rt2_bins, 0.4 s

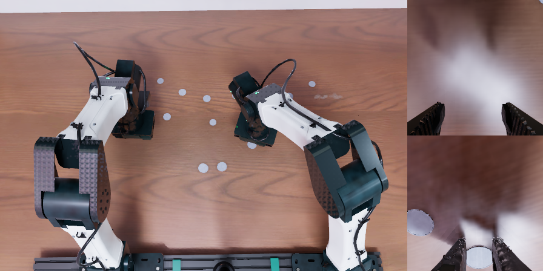R 336 -78 13, 2 -2 -100, -31 -95 1, 22. L 335 229 54, -2 0 -100, -7 -100 0, 38. Camera 30 25 906, 33 4 -94, 0 -100 -4

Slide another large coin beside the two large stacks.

0 105 137 129 127 129 108 199 128 128 128 128 128 128 150
